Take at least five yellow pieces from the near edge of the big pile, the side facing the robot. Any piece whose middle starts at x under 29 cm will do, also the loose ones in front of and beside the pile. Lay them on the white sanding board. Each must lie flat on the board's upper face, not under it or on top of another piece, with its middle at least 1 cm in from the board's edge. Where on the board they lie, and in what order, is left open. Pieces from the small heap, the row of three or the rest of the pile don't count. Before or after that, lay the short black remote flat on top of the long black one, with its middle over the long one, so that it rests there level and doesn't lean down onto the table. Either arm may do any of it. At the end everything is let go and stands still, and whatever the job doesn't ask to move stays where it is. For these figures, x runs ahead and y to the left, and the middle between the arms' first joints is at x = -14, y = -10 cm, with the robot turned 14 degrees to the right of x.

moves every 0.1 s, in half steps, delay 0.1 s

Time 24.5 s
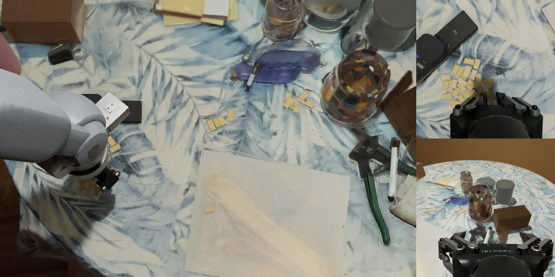C573 R591720295476550583596498529102e584681146 L452762310497600503575504433018e424602295

L500500502500500500482
L500500500500500500490
L500500498500500500493
L500500498500500500493
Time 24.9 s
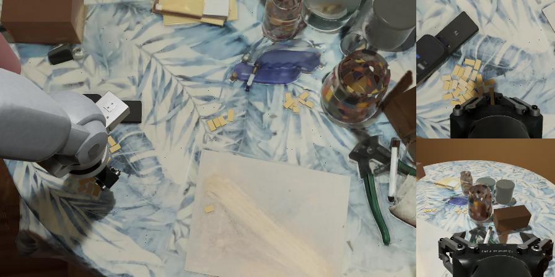C573 R591720295476550583596498529102e584681146 L452762311497600503575504433009e424601294

L500500500500500500493
L500472500
L500442500
L502456500
L500486496
L498502494
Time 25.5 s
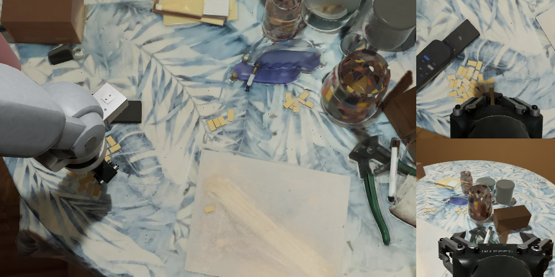C573 R591720295476550583596498529102e584681146 L453755311497600504574505433009e424596292

L498502496
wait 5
L530494496500510500493
L560490493500522500493
L570490494500526498493
